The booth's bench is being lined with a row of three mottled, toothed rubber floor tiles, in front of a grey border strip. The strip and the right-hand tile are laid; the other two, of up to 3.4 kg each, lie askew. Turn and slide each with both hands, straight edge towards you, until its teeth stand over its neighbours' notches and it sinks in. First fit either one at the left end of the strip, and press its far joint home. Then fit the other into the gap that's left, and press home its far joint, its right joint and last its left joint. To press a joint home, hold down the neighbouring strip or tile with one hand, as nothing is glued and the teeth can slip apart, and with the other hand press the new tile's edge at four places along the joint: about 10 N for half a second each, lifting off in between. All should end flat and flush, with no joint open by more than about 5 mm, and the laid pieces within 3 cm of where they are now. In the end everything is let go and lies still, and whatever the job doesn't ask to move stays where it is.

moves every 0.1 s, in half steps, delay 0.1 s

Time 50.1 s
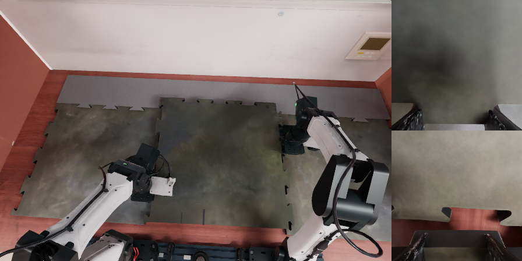C563 R578692331496600507495507400043 L453692292497600508495508400043

R505542464485502495490 L499536470484502499490
R506542462485502495490 L499536470483502501490
R507538464485502495490 L500530473483502501490
R506528475487502496490 L500524479487502500490
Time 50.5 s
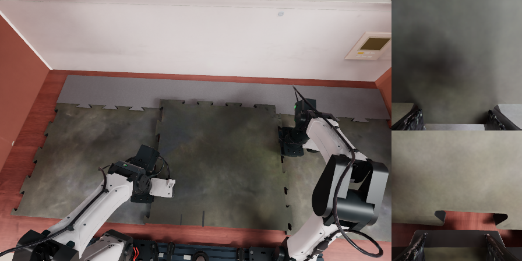C563 R578695328496600505495504400043 L453695290498600505494505400043

R505518485490502497490 L502516488491500501490
R502514492494500498490 L499510491493500502490
R501514496 L498508493
R499514496 L498504493
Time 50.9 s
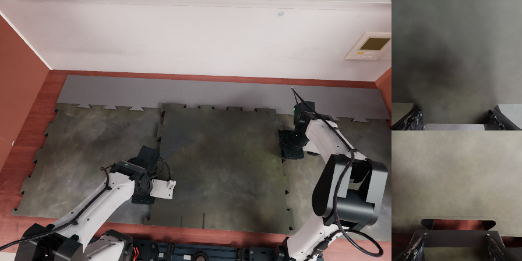C563 R578696327498600502494502400044 L453696290499600503494503400043

R501512498 L497502495
R498512499 L495502494
R498510499 L497500497
R500508500
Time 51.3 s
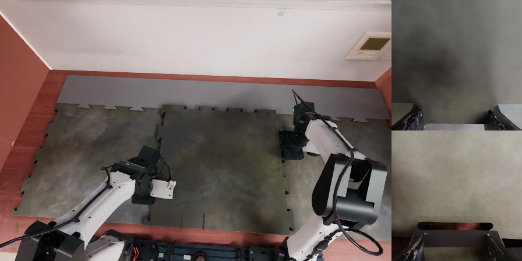C563 R579696326499600501494501400044 L453697289499600502494502400043

R499504502
R499504502
hold
L497498503
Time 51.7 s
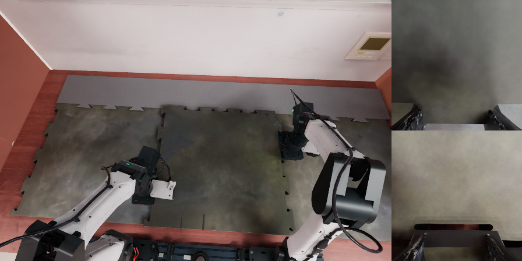C563 R578697326498600500494500400044 L453697289498600501494501400043

L499498504
hold
L499498504
L499498504
R496500501 L496500501
R492500498498500499490 L492500498
R495508496 L491508495499500502490
R495518494 L492518493
R496524492496500501490 L491526489496500501490
R498530487 L492532485493500502490
R501528484494502500490 L493530483493502502490
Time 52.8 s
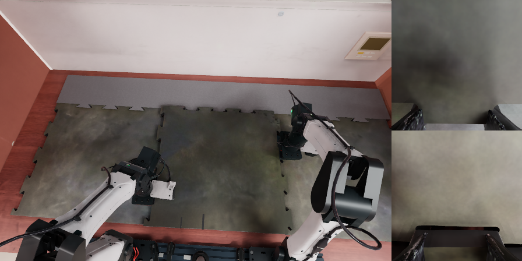C563 R578700327498600501495501400044 L453699289498600501494501400043

R500524481494502500490 L493526481493502502490
R501516484494502500490 L493522483494502500490
R501514484492502500490 L493520483491502501490
R500514485492502500490 L495520484491502501490
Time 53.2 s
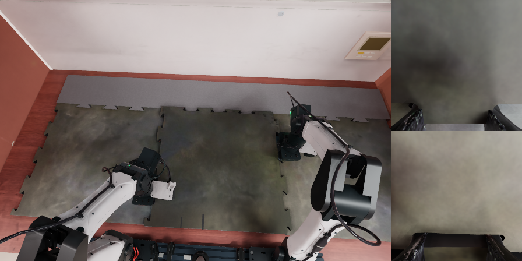C563 R578701327497600502495502400044 L453700289498600502494502400043

R500514485492502500490 L494520486491502501490
R502512488492502500490 L493518487491502501490
R502512488492502500490 L495518488491502501490
R502508492494502498490 L497514495496502501490
R501502496496502499490 L499508502498502499490
R502502494 L498508499
R504502495 L498508499
R504502495 L500508500
R502502494 L500508500
R502502494 L498508499
R502502494 L498508499
R502502494 L498508499
R501502496 L498508499
R503502497 L498508499
R503502497 L498508499
L498508499
L498508499
L498508499
L498508499
L498508499
R502498507503500499490 L500504508502500501490
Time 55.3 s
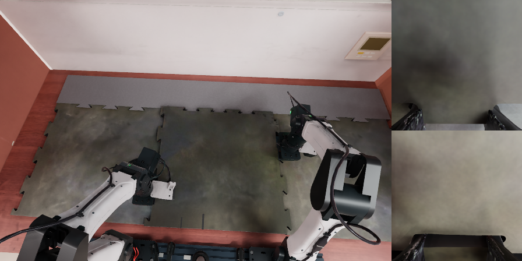C563 R578701327497600501495501400044 L453700289498600501494501400043

R500494515505500497490 L499500516504500499490
R499490525509500499490 L499494529508500500490
R498486533511500499490 L500490540513500500490
R496484539515500498490 L500486548517500499490
R494480544517500499490 L500484554519500500490
R495480542517500499490 L500484554519500500490
R495480542517500499490 L500484552518500502490
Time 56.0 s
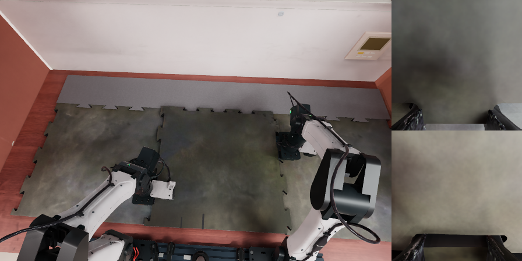C563 R578701328497600501495501400044 L453700289499600501494501400043

R498490520507500498490 L498496527508500502490
R503500497496502499490 L494506500497502503490
R503500499499502497514 L495506503497502503514
R501500503501502498509 L494506505499502502510
R501500503501502498507 L494506505499500502509
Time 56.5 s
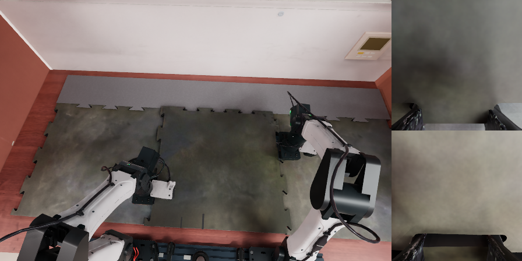C563 R578700329499600501495501400054 L453699291498600502491502400054

R496512492 L495508494497494501500
R493520483 L499508489494492498500
R487532467490502505500 L503514476490490497500
R486532464487502507500 L503514476489492496500
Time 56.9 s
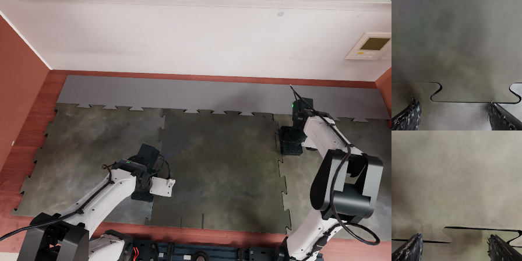C563 R580697332501600506495506400053 L451699293496600506490505401053

R488518465488502505500 L503500476490492497500
R489498476490502505500 L505486478491494495500
R490474484494500505500 L506466487495496494500
R492452491 L510446501502496494500
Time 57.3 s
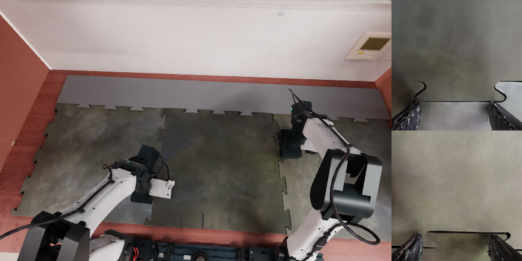C563 R579699328499600500494500400053 L450698289494600499492498400053

R500440515504496501460 L516434524507496492460
R506438529508494500460 L518436535509494492460
R520446550510472495470 L528442570509472490469
R533454563510452488487 L536446597508450488486
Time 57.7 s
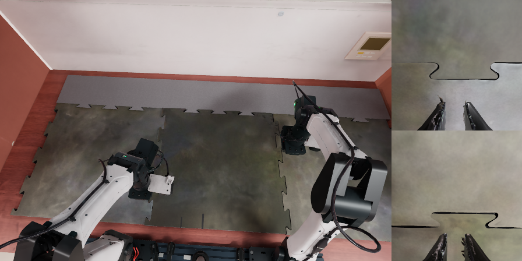C563 R579689331500600502497502400001 L452688295496600502495502400001

R548466582512434481500 L545460625507430483500
R556492583506422475500 L547472636506418481500
R563514581500416473500 L550482641506412481500
R568520582501414471500 L551488644504408480500
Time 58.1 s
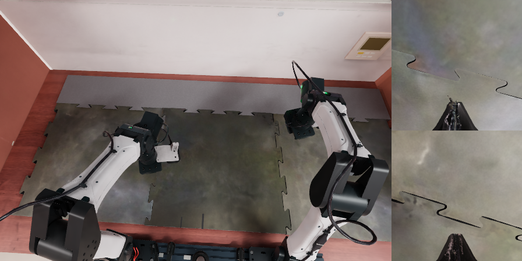C563 R586681346508599515531512406000 L459683318500600507530506405000

R569522589503412470500 L551496646505406478500
R567526592505412470500 L549502645507404479500
R565536592503410470500 L547512643504404480500
R564546589503410470500 L547518643504404480500
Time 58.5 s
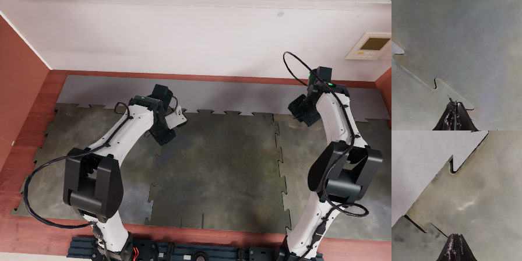C563 R596681362514595528568511427000 L467684344504599513570507428000

R558558581503414471500 L545530631504410480500
R548564574501420475500 L543536618503416482500
R535570557497436484500 L534542590502438488500
R523574547497450491500 L530544572500460492500
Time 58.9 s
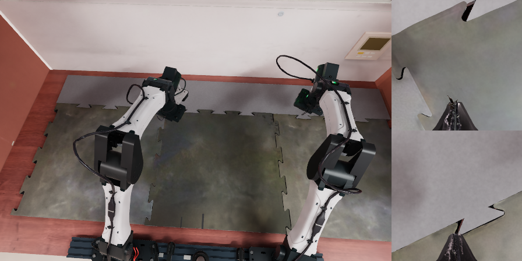C563 R605686374517591537590501457000 L473690366506598519593502463000

R513574533497468497500 L522544545499478496500
R507572523497480501500 L520544531499488497500
R502562513497488503500 L516536516
R501554509496492505500 L514528509
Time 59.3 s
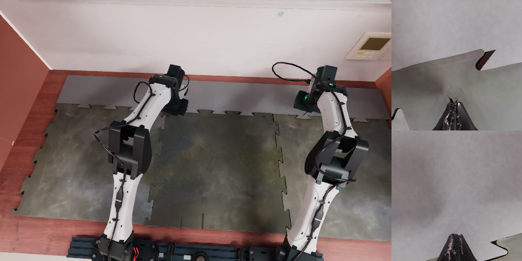C563 R607693378516591539594498467000 L474697372505598518596500471000

R501544504496494505500 L513516504
R501540504498494506500 L511508504
R501538504498494506500 L510508501
R498538499496496507500 L512508502
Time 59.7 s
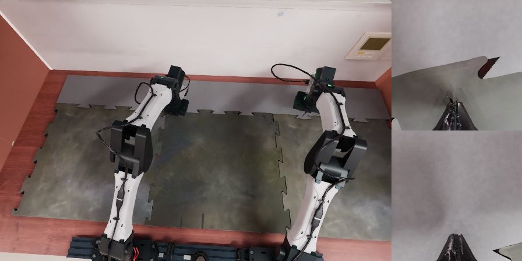C563 R607694379516590540595497468000 L474698372506598518596500472000

R499540497496496507500 L513508500
R499540497496496507500 L513508500
R499534497496496507500 L510508501
R499522497496498505500 L509506499
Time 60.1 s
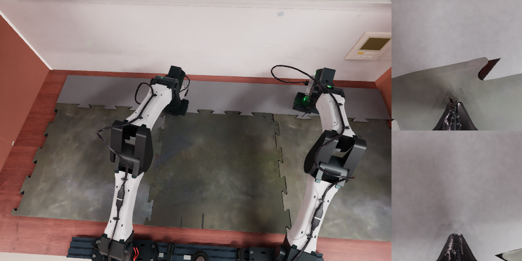C563 R607698379513592538595499469000 L475698372506598518596500473000

R497508501 L508502500
R499496504 L506498502
hold
hold
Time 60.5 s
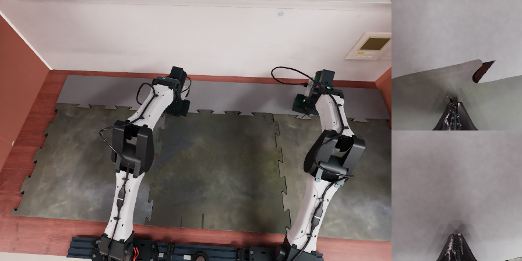C563 R607699379512592538595500470000 L476699373506598518596499472000

hold
hold
hold
hold
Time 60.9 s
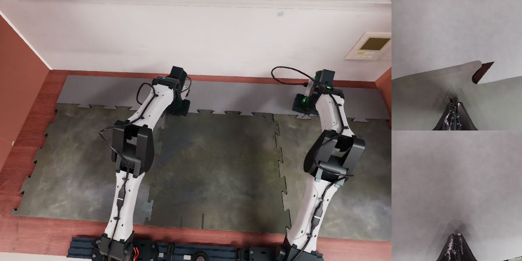C563 R607699379512592538595500470000 L476699373506598518596499472000

hold
R500514500 L498504499
R500526500 L498510499
R495544488493500502500 L499516497
R490562472484500503500 L497522497
R486584458477500505500 L493536483492502504500
R483608448472500508500 L491548470486502506500
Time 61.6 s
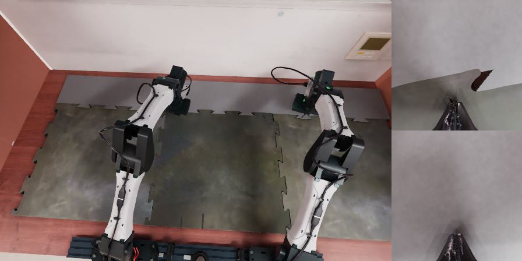C563 R608699380512591539595500470000 L476699374507598521596499472000

R483606448472500508500 L484584451474502509500
R483606448472500508500 L481614435465502510500
R483604448472500508500 L480612437467502511500
R483604448472500508500 L481608440467502511500
R483604448472500508500 L480608437467502511500
R484604451472500508500 L481608440467502511500
R484604451472500508500 L481608440467502511500
R484604451472500508500 L481608440467502511500
R484604451472500508500 L488560465481502507500
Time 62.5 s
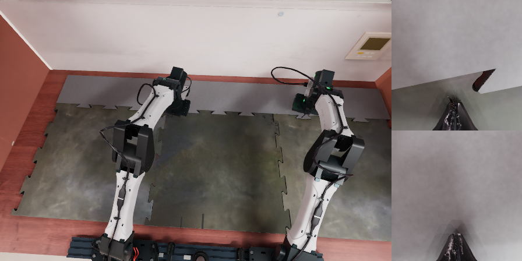C563 R608699380512591539595500470000 L476700374506598520596500472000

R484604451472500508500 L495512488496502501500
R484604451474500509500 L507474492497502501500
R484604451472500508500 L516436490500504500500
R484604451472500508500 L583430495511516497500
R484604451472500508500 L649438501523528493500
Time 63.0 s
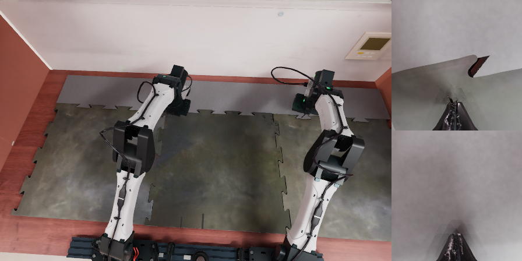C563 R608699380512591539595500470000 L479694373506598519595500470000

R484602451474500509500 L667478490521532492500
R484604451472500508500 L655514488518530491500
R484604451472500508500 L579556489506516495500
R484604451472500508500 L518576495
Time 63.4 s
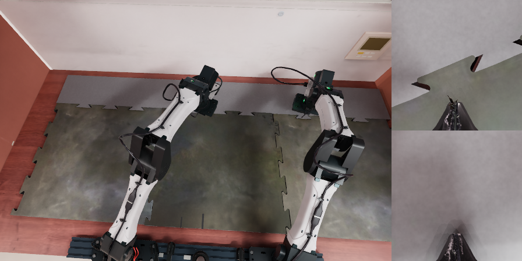C563 R608699380512591539595500470000 L508692372517594531588500453000

R484604451472500508500 L475582486490498505500
R484604451472500508500 L460588473482498509500
R484604451472500508500 L451610455472498514500
R484604451474500509500 L448630446467498517500
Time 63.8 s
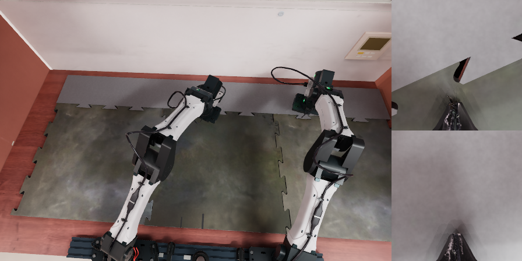C563 R608699380512591539595500470000 L508700370516595529588500452000

R484602451474500509500 L449628448467498517500
R484604451472500508500 L449624448467498517500
R483604448472500508500 L449624448469498518500
R484604451472500508500 L450624451470498516500
R484604451472500508500 L449624448467498517500
R484604451472500508500 L449624448467498517500
R484604451472500508500 L462568475482498509500
R484604451474500509500 L477512501497498501500
R484604451472500508500 L487474500500500500500
R484604451472500508500 L497436503503500499500
R484604451472500508500 L565426501514512490500
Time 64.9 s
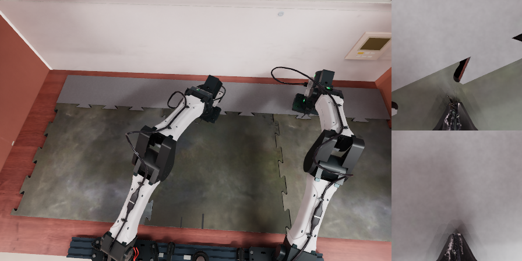C563 R608699380512591539595500470000 L507698369514595527588500452000

R484604451472500508500 L636426507531522480500
R484604451472500508500 L659474493529526480500
R484604451472500508500 L656520478521526486500
R484604451474500509500 L586564481508516494500
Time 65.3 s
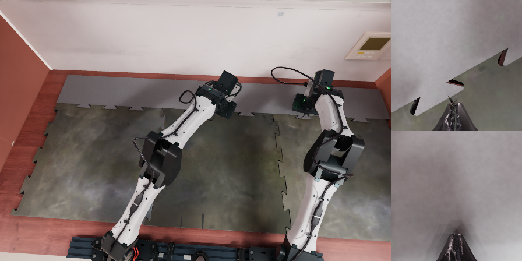C563 R608699380512591539595500470000 L532689370531586542581500441000

R484604451472500508500 L523582493
R484604451472500508500 L471586491491498508500
R484604451472500508500 L452594481486498512500
R484604451472500508500 L440628464474498521500
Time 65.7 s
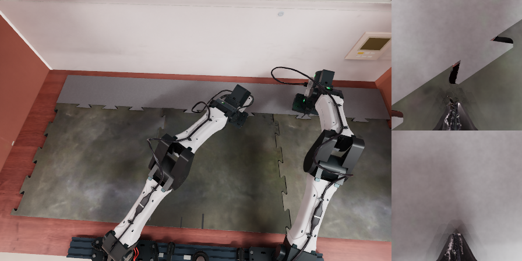C563 R608699380512591539595500470000 L537700368532585541579500439000

R484604451472500508500 L431660451466498527500
R484604451474500509500 L431656453466498527500
R484604451472500508500 L435650454469498526500
R484604451472500508500 L435650454469498526500
R484604451472500508500 L435650454469498526500
R484604451472500508500 L435650454469498526500
R484604451472500508500 L435650454469498526500
R484602451474500509500 L453582481483498514500
R484604451474500509500 L473514506497498503500
R484604451472500508500 L483476507500498500500
R483604448472500508500 L495436509503500499500
R484602451472500508500 L565426506517508485500
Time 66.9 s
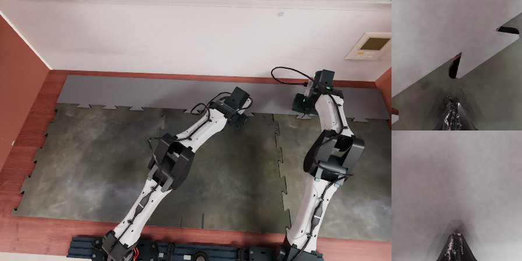C563 R608699380512591539595500470000 L536699367531587539579500439000

R484604451472500508500 L639422510537518468500
R484604451472500508500 L659476493535522469500
R484604451472500508500 L653538468526524479500
R484604451474500509500 L586582474511514493500
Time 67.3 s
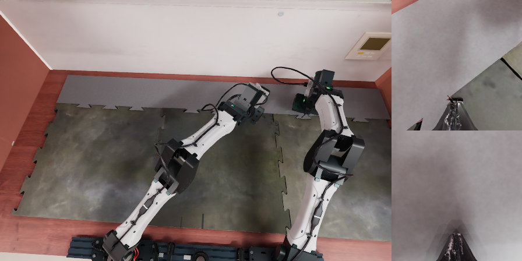C563 R608699380512591539595500470000 L561688369552567554572499431000

R484604451472500508500 L526590491
R484604451472500508500 L478586497493500508500
R484604451472500508500 L452592491489498513500
R484604451472500508500 L430654470475498528500
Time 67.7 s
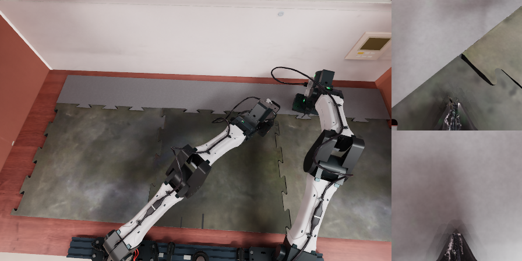C563 R608699380512591539595500470000 L567700366555566552570499428000

R484604451472500508500 L409718448462498542500
R484602451475500507500 L412712452462498542500
R484604451472500508500 L414706452462498541500
R483604448472500508500 L414704452462498541500
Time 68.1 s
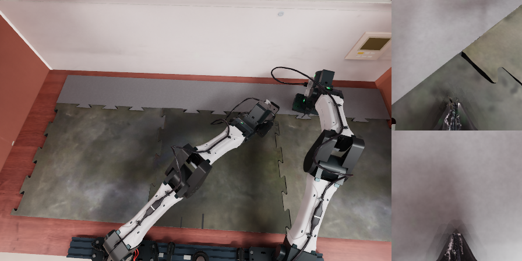C563 R608699380512591539595500470000 L567700366555565553570499428000

R484604451472500508500 L414704452463498539500
R484604451472500508500 L414704452463498539500
R484602451472500508500 L414704452463498539500
R486588458477500505500 L445608483481498521500
R488574465482500505500 L474512511499498504500
R494510479489500503500 L474466511499498504500
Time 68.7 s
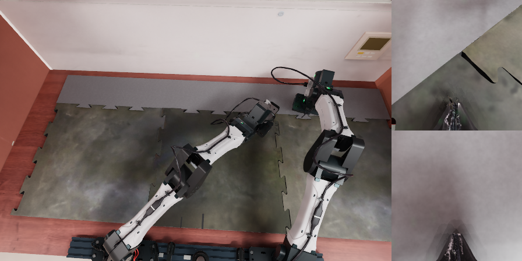C563 R608699380512591539595500470000 L567700366555565553570499428000

R498446493498500499500 L475414513499498504500
R500442500 L477426514
R504446514508500496500 L485442520506498495500
R503468505 L488448524508498494500
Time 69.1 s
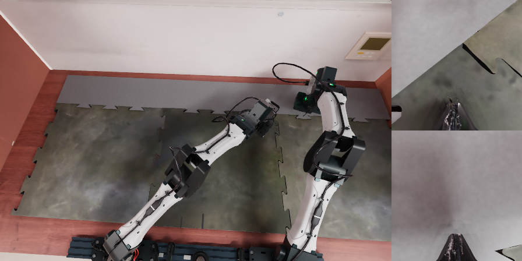C563 R607694379511592537595500470000 L565698364552569550570499428000

R499482502 L487450521506498494500
R499488502 L485450520506498495500
R499488502 L485452520506498495500
R499488502 L488450519506498495500
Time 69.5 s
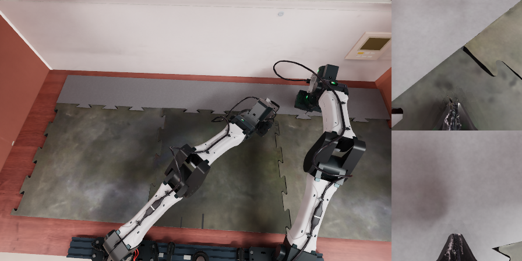C563 R607693379511592537595500470000 L565698365552569550570499428000

R500490500 L488450519506498495500
R500490500 L491452516506500495500
R500490500 L494454511506500495500
R500492500 L501460504506502495500
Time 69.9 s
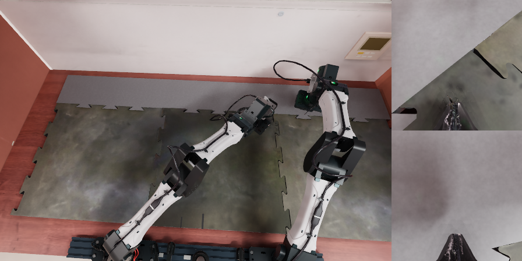C563 R607693379511592537595500470000 L563695368552568552571499430000

R500492500 L503478499
R500492500 L501502496
R500492500 L499522496
R502492501 L500526494
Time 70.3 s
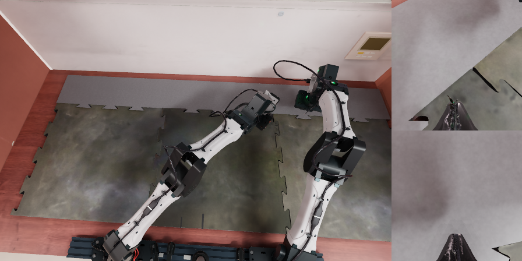C563 R607693379511592537595500470000 L563689368554565554571500429000

R502492501 L499524496
R500492500 L499520496
R500492500 L501516496
R500494500 L501516496
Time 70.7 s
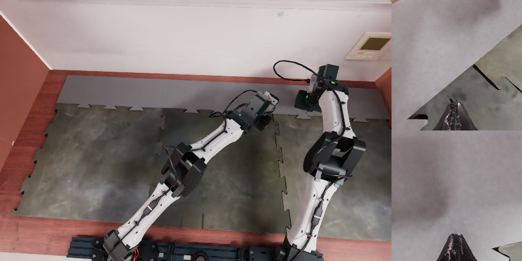C563 R607693379511592537595500470000 L563690368553566553571500429000

R500492500 L501512498
R500494500 L501512498
R502494501 L501512498
R500496500 L501512498
